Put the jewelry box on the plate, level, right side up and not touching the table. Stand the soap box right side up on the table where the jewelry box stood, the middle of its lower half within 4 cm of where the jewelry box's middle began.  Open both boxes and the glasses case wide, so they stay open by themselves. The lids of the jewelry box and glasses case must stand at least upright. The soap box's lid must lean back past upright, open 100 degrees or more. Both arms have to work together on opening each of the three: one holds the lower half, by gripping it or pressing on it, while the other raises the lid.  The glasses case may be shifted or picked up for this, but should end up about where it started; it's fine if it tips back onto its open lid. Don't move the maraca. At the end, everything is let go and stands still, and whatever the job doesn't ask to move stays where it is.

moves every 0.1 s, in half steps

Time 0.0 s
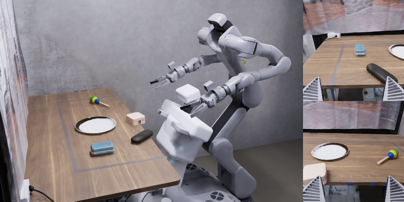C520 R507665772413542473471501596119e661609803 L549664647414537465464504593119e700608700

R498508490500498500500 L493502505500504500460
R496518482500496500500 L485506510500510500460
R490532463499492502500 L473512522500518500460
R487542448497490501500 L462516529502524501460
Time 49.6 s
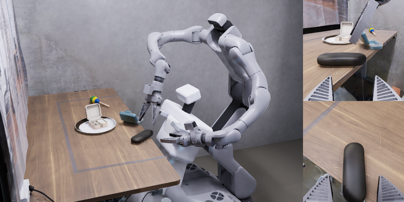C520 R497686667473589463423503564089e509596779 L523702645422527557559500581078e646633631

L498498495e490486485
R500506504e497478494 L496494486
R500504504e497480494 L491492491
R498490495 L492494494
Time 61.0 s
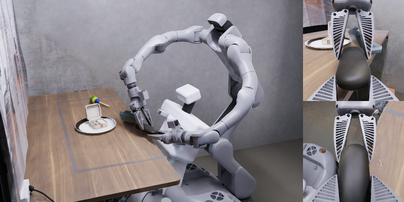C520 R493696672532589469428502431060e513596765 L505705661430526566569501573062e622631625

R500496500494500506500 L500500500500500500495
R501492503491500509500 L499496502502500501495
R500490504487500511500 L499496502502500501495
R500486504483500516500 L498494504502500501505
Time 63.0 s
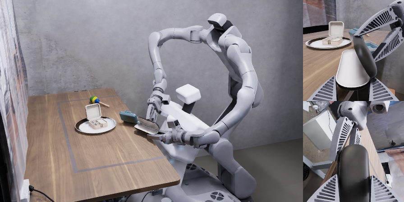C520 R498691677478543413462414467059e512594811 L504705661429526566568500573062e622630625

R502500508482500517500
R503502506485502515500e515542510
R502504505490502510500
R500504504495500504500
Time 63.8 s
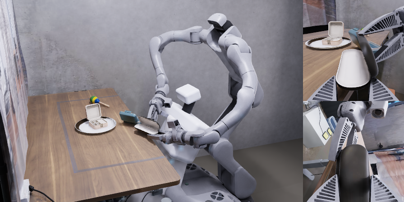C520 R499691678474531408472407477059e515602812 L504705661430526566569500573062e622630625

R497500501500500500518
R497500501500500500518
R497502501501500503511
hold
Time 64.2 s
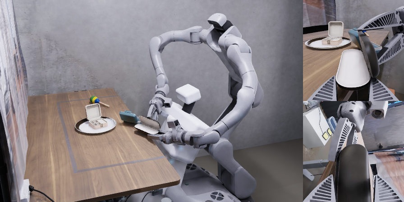C520 R499691677475531408472407477076e515602812 L505705661430526566569500573062e622630625

R496502503
hold
hold
R500500504
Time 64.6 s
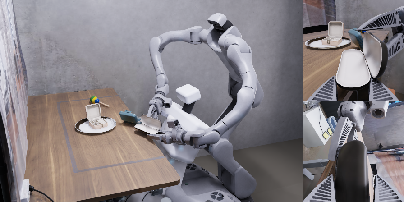C520 R499691678474531408472407476076e515602813 L505705661430526566569500573062e622630625

R502498508
R504494518
R503488524
R503482533
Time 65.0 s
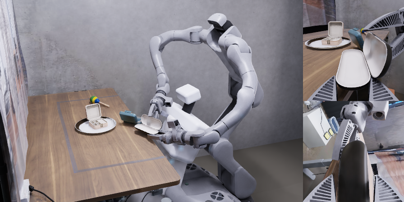C520 R500691682475532409472407476076e516600816 L505705661430526566569500573062e622630625

R505478541
R504476543 L496500491500496500500
R502476542 L491500484500490500500
R501480532 L480498462500480500500
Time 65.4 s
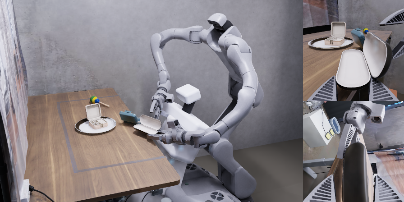C520 R503688691475532409472407476076e518596822 L503704659427526563565501576062e623629625

R499484520e514492525 L478498452500476500500
R498488508e511498517 L485498465500482500500
R498494504 L488502471501486498500
R503496499 L486500467501484498500
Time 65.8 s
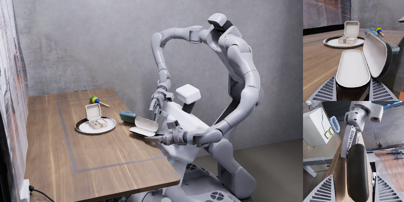C520 R502687693474531409473407476076e520595825 L499704653420526554556501583062e627629624

R504496497 L486500467500484500500
R504496497 L490502476500488500500
L492504482499490497500
L493506483499492497500
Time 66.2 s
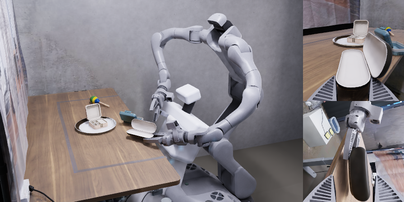C520 R502687693474531409472407476076e520595825 L497705649416527547550501587062e629628624

L496508486499494497500
L497506489
L498506492499498497500
L499510493497498496500
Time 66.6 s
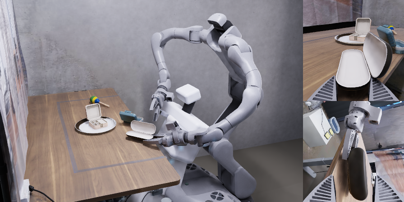C520 R502687693474531409472407476076e520595825 L497706648416529546548501588062e629628624

L498508495
L499506497497498496500
L498506495
L500504496
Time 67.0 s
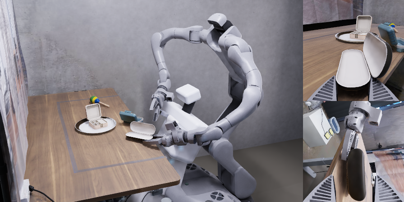C520 R502687693474531409473407476076e520595825 L497707648416531545548501588062e629627624

L500504496
L500504496
L500504496
L501504494
L500502496
hold
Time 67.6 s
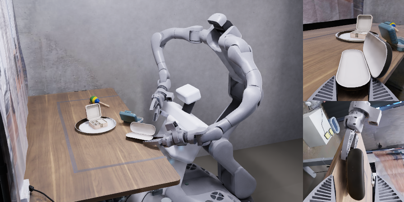C520 R502687693474531409473407476076e520595825 L497708648416531545547501588062e629628624

hold
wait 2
L500500500500500500514
L500500500500500500513
L500500500500500500508
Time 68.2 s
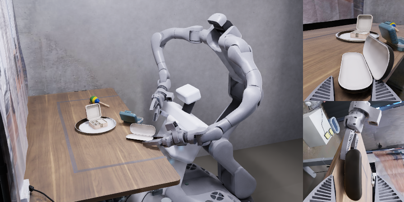C520 R502687693474531409473407476076e520595825 L497708647416531544547501588073e629627624

hold
L506500497
L510500494
L522500489
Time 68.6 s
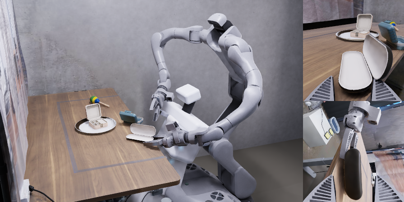C520 R502687693474531409473407476076e520595825 L498708647416532544547501588073e630627623

L530498482
L538496480
L542496477
L545486476
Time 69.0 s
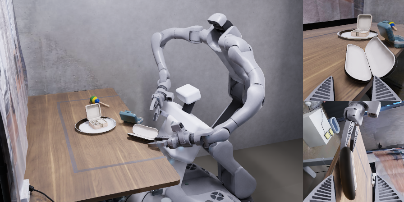C520 R502687693474531409473407476076e520595825 L505707642416531544547501588073e634624622

L546474477
L550464479
L552462480
L542472486
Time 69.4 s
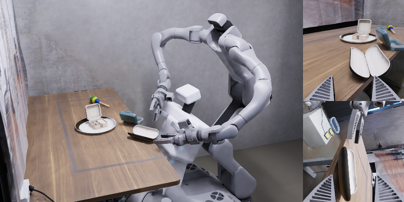C520 R502687693474531409473407476076e520595825 L513700637416531544546501589073e640617619

L531482494
L516490500
L508496502
L501496503
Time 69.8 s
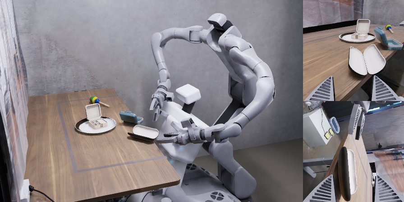C520 R502687693474531409473407476076e520595825 L516698636416532544547501588073e642614619

L499494502
L499494502
L499494502
L499496502
hold
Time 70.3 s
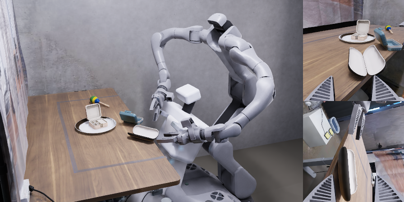C520 R502687693474531409473407476076e520595825 L516698636416532544547501588073e642614619

hold
hold
hold
hold
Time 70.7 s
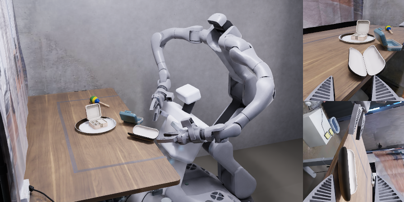C520 R502687693474531409473407476076e520595825 L516698636416531544547501588073e642614619

hold
hold
hold
hold
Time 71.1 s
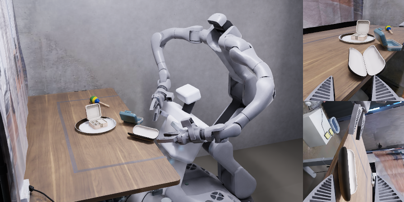C520 R502687693474531409473407476076e520595825 L516698636416531544547501588073e642614619

hold
hold
hold
hold
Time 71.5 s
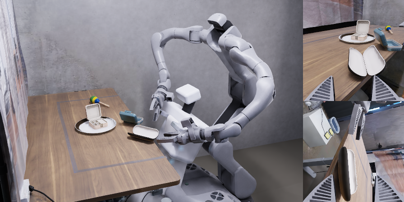C520 R502687693474531409473407476076e520595825 L516698636416531544547501588073e642614619

done
